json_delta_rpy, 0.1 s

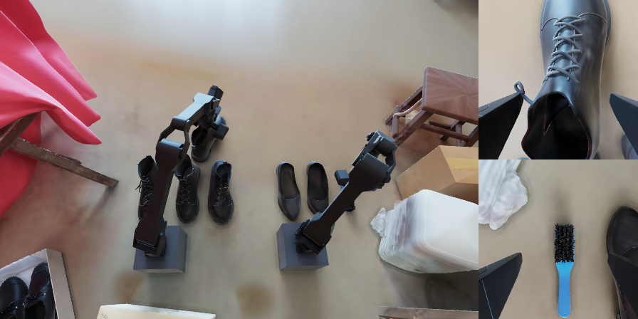R 204 -491 126, -37 -6 -93, -2 100 -6, 86. L 501 109 108, 19 15 -97, -46 -86 -22, 86. Camera -154 -18 1085, 46 -2 -89, -2 -100 1

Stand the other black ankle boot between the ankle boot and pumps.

{"left": {"position": {"x": 0.8, "y": 0.4, "z": -1.5}}}
